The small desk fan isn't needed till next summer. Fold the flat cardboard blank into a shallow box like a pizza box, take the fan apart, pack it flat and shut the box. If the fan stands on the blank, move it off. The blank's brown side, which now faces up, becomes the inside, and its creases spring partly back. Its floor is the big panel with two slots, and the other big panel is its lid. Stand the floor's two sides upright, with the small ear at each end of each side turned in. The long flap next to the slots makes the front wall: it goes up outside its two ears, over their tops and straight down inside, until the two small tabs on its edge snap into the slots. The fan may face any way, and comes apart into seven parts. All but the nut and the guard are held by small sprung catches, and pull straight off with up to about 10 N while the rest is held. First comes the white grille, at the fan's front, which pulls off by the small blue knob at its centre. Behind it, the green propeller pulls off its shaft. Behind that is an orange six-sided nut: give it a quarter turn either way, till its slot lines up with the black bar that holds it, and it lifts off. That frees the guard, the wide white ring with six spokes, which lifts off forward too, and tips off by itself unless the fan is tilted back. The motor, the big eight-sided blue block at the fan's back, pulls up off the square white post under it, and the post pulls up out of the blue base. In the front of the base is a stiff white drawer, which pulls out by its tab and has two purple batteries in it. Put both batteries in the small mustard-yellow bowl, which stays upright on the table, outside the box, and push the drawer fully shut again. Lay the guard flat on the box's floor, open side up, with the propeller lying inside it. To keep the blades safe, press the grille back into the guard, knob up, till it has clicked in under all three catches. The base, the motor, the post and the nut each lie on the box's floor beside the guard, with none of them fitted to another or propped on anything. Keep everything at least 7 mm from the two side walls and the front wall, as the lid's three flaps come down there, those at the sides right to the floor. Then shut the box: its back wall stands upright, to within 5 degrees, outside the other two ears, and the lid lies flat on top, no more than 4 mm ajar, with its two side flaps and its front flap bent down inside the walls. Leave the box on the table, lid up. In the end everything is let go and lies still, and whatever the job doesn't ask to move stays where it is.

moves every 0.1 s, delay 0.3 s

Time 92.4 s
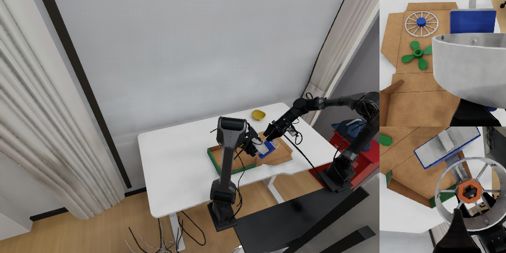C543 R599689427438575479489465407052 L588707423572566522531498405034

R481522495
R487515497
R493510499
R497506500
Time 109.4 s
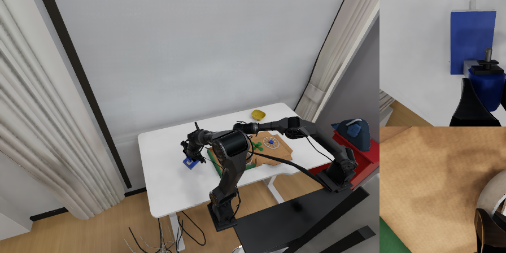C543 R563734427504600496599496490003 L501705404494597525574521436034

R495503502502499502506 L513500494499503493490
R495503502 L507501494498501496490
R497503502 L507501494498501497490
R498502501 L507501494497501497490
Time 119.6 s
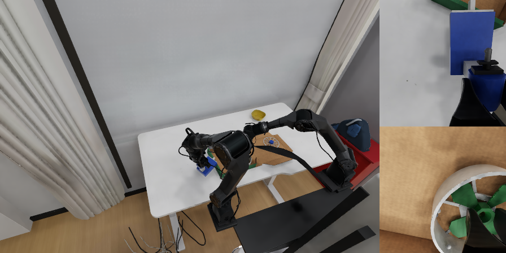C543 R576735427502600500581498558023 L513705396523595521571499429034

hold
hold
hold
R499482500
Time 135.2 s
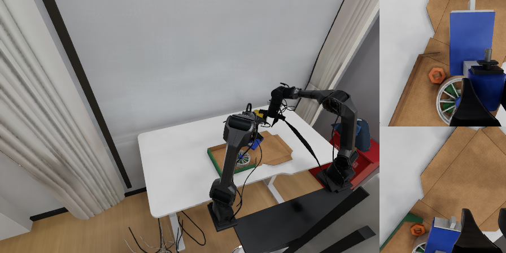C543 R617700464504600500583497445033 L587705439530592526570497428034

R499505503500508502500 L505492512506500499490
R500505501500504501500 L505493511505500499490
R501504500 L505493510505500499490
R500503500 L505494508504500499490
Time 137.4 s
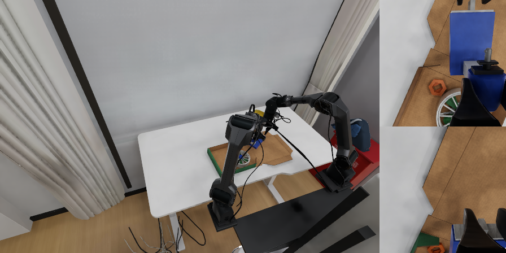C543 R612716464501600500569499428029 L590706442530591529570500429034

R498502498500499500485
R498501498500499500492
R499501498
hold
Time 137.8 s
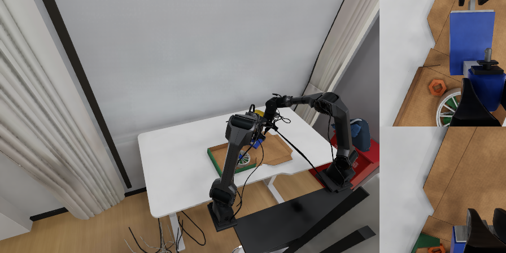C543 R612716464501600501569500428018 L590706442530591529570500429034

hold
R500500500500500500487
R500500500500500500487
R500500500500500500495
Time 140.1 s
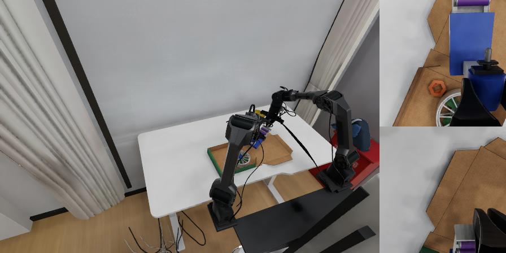C543 R623712474500600500570500428007 L591706442531590530570500429034

R502499502
R501499502
R501499502
R501499501
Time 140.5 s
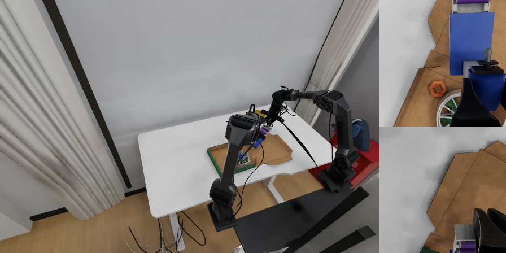C543 R623712475500600500570500428007 L591706443531590530570500429034

R501500501 L500502499
L500502499
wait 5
R500501499500500499514
R499501498500500500507
R497501496500500500515
R491502492499498500509 L501499502
R489491490499498500506 L501498504
R489479489499497500500 L501498504
R486479486504481498500 L501498504
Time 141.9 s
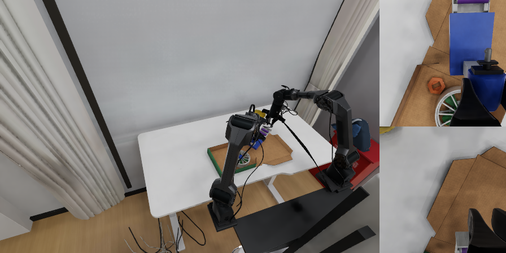C543 R625711476501600500568500426021 L590706441530591528570499428034

R485484482509466495500 L501499503
R484494478512454492500 L501499503
R483500478513450492500 L501499502
R482502479514449492500
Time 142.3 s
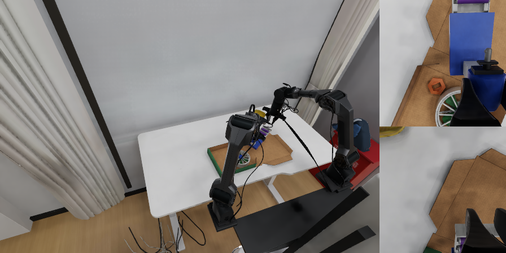C543 R625706476502600504572501431024 L590706442530591529570499429034

R482501480514448492500
R482500480515448492500
R482500480515448492500
R481500479515448492496
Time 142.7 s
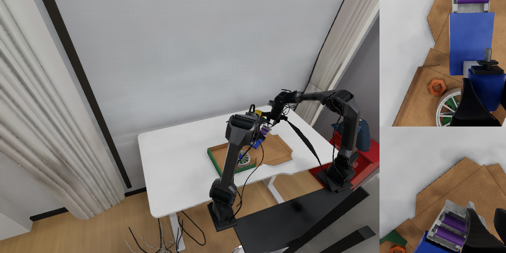C543 R623706471506598521597500474024 L590706442530591529570500429034

R481500479515448492500
R481501478515448492500
R481500478515449492500
R483500482510464494500
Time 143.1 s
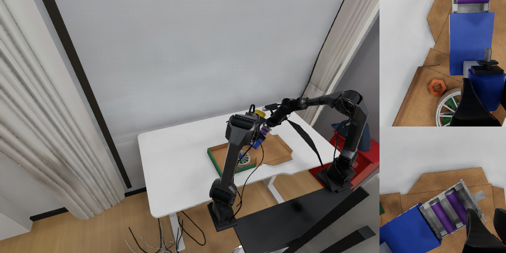C543 R621706467499593538596490527022 L590706442530591529570500429034

R486500486505479497500
R489500489501490499500
R491501489499494500500
R492502489499495500500
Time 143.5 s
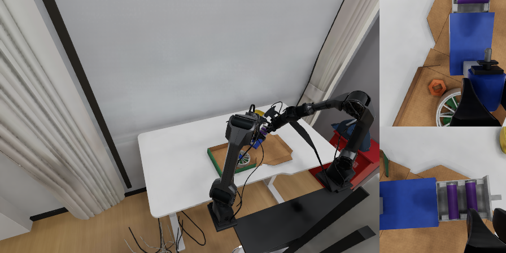C543 R618705463487587548573476564021 L591706442530591529570500429034

R492502489499496501500
R493501491499497501500
R496501494
R498501497
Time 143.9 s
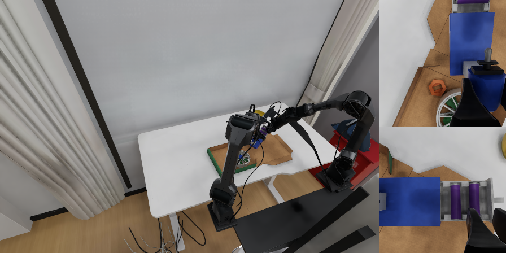C543 R617705463485587548570475567021 L591706442530591529570500429034

hold
hold
hold
R494510499501500499500
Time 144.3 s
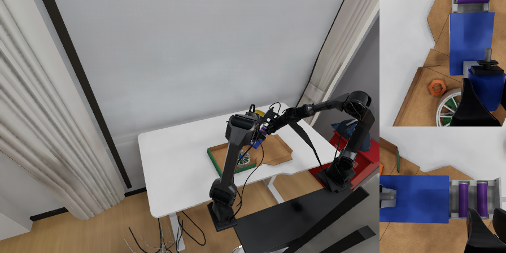C543 R616706461483587547568476569021 L591706442530591529570500429034

R489519498501501498500
R490523502
R492521507
R494514510
R495510511
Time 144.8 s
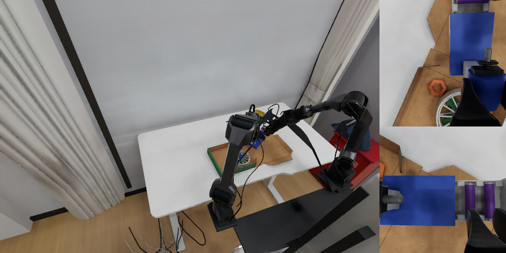C543 R614709460484587547569475568021 L590706442530591529570500429034

R497509511
R498509511
R498506509
R499503507
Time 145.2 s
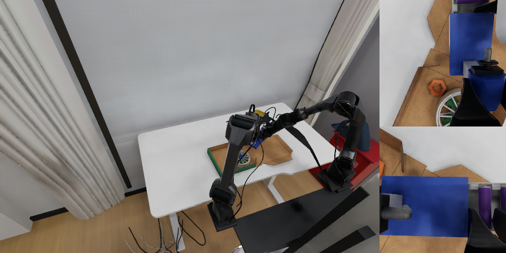C543 R612714461485587547568475569021 L590706442530591529570500429034

R499501505501500500480
R499501505501500500480
R499501505501500500488
R499501505501500500488
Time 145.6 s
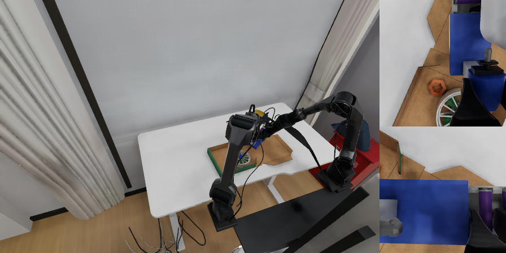C543 R612716462485587547568475569017 L590707442530591529570500429034

R499501504501500500488
R501495500
R503490496
R506478489
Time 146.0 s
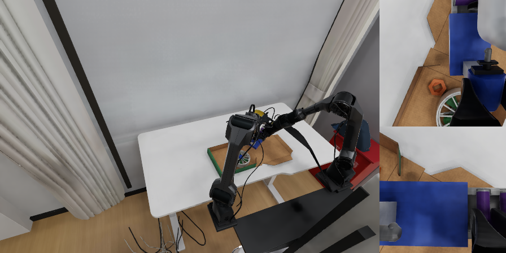C543 R612716462484587548568474569013 L590707442530591529570500429034

R506480489
R506488491
R505497494
R505500495
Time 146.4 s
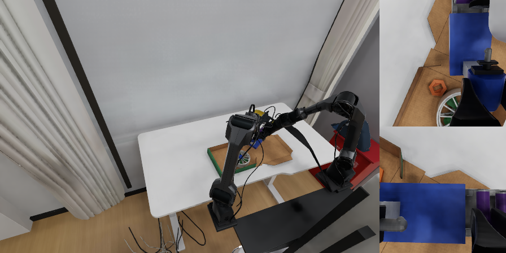C543 R611712462483586548568475569013 L590706442530591529570500429034

R505499495
R505499495
R504499497
R502499498
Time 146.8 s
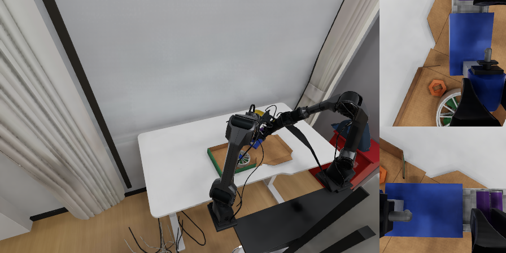C543 R612710461483586548568475569013 L591706442530591529570500429034

hold
hold
hold
hold
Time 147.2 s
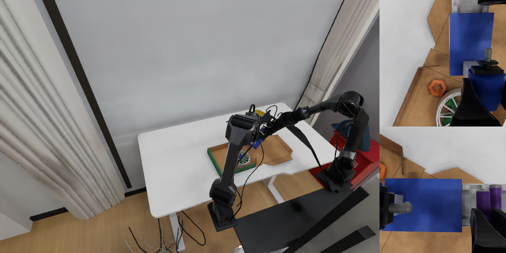C543 R613710460484586548568474568013 L591706442530591529570500429034

R502489511
R504478521
R507483540498504502490
R510493555496509504490
R513507564493513505490
R514517568492514506490
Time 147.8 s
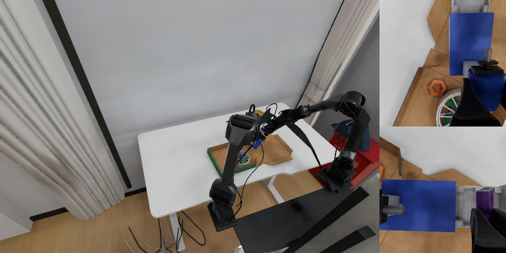C543 R613707463485587548568474569013 L591706442530591529570500429034

R515520569492514506490
R515520570492515506490
R515519570492515506490
R515519570492515506490
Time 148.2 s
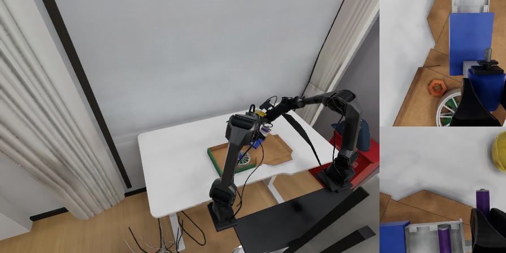C543 R618709484487589543578483560013 L591706442530591529570500429034

R515519568492515506490
R516520567492515506490
R512524551494511504490
R507529536496506503490
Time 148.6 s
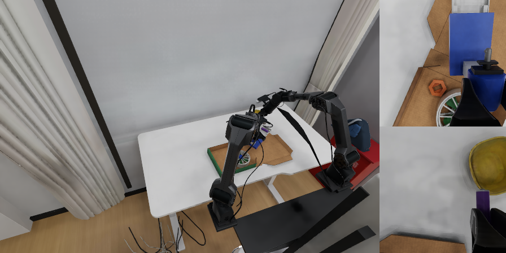C543 R622716507488592536588493547013 L591706442530591529570500429034

R501533523498503501490
R498535518
R499527512
R501518507
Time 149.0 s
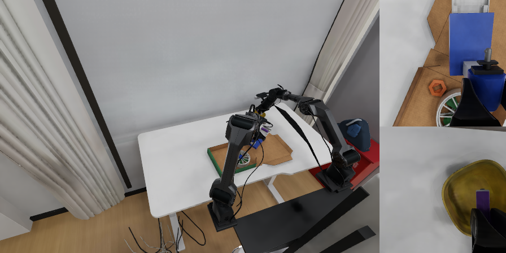C543 R624725523488594531593499536013 L591706442530591529570500429034

R502508505501501501509
R501501506
R501499507
R501499507
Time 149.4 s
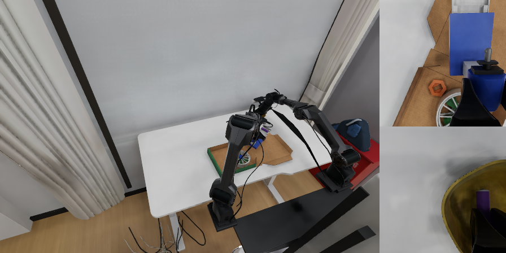C543 R624734525489595529593500536013 L591706442530591529570500429034

R501499507
R502499506502501501514
R502499505502501501508
R502499504
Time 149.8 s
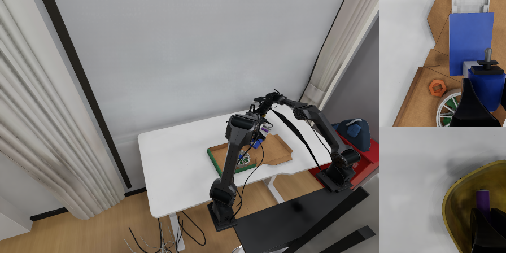C543 R624734525489595529593500536013 L591706442530591529570500429034

R501500503
hold
hold
hold
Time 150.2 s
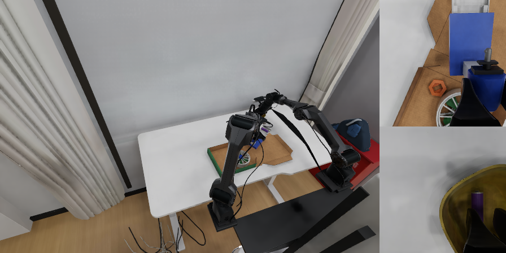C543 R624734526488594531593500536022 L591706442530591529570500429034

R502490495
R503478492
R503464487
R503454485502499500500
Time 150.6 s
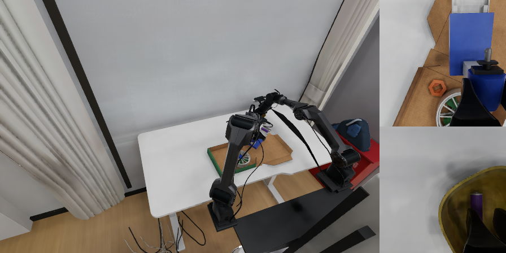C543 R624734526488594531593500536022 L591706442530591529570500429034

R499460467504494498500
R494469451506489497500
R489478439508485496500
R485481434510483494500
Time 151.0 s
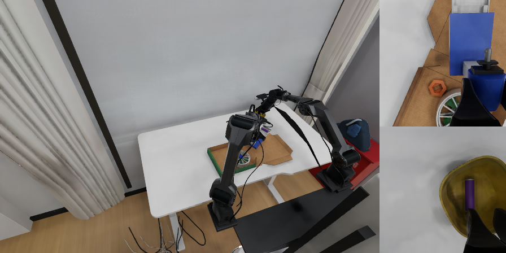C543 R626724521488595530593500536022 L591706442530591529570500429034

R486480433511482494500
R487479434511483495500
R487479435510483495500
R487480435510484495500
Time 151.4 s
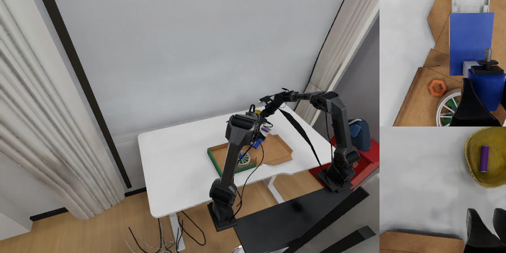C543 R624716500488593535587494548022 L591706442530591529570500429034

R488481434510484495500
R488481433509484495500
R491486457507489497500
R494493479504494498500
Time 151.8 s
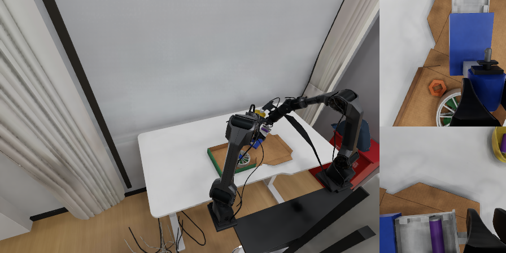C543 R621709477486590542577483562022 L591706442530591529570500429034

R498497496502497499500
R499498499
hold
R499499498
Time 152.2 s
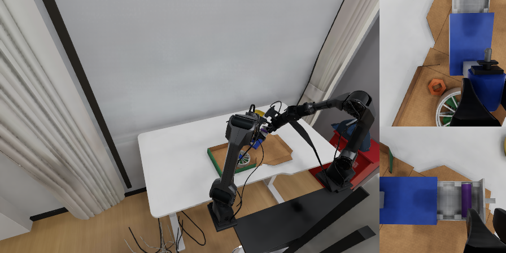C543 R618705464484587546569477568022 L590706442530591529570499429034

hold
hold
hold
hold
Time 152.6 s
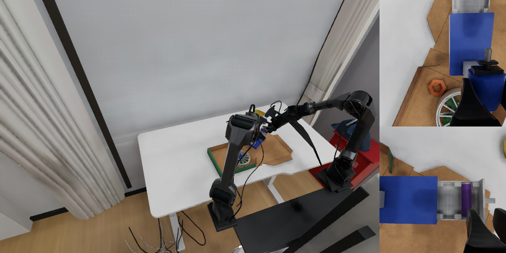C543 R618705464483587546569477569022 L590706442530591529570500429034

R495509500505502496500
R489518500509505493500
R492522504508505494500
R498521509505504495500
R503515511502503497500
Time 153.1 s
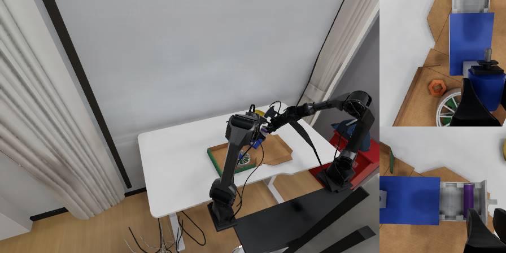C543 R616706463484586549568474569022 L591706442530591529570500429034

R503512510501503498500
R502509511501503499500
R502510511500503500500
R503509508500503500500
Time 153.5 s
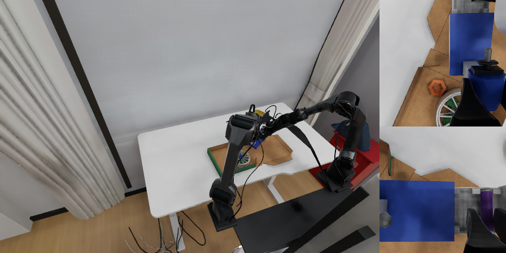C543 R614712464488584553567467567022 L591706442530591529570500429034

R504508506499503500500
R503506504499503500479
R502503503499502500479
R501503503500502500489
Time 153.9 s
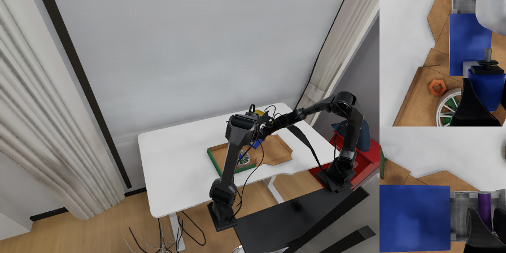C543 R614714466489583554567466566022 L590706442530591529570500429034

R501503503500502500489
R501503502499502500489
R502497498
R503491494
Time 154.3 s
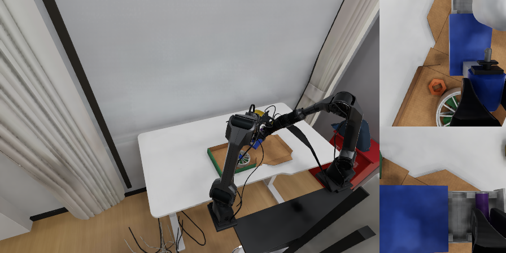C543 R614714466489583554568466565013 L590707442530591529570499429034

R504480486
R505469480
R505475483
R505486489 L499501499
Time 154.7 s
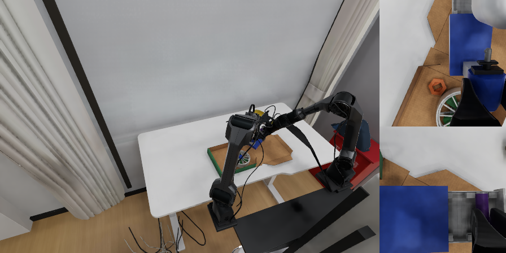C543 R614713466489584553568467565013 L590706442530591529570499429034

R505495495 L499501499
R505498496 L499501499
R505498497 L499501499
R504498497 L499501499
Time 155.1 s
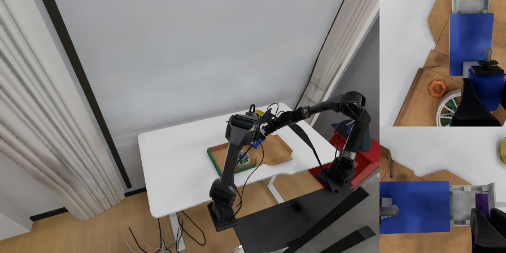C543 R614707462489584553569468565013 L591706443531590530570500429034

R503497498
R502498498
hold
hold
